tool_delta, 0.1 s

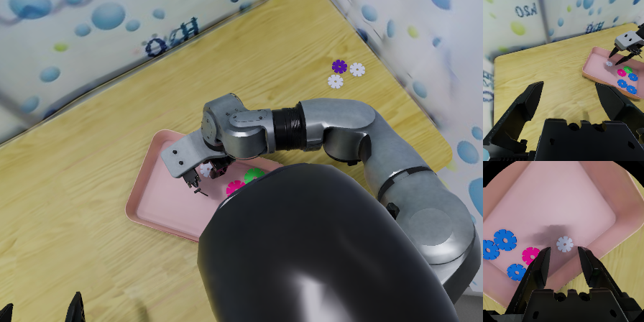R -60 668 189, -22 97 -14, -49 1 87, 42. L -253 515 -43, -12 57 81, 99 -1 16, 82. Camera 703, 0 96 28, 100 0 0

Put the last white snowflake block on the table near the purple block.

R500500501500499500501 L500500500500500500500
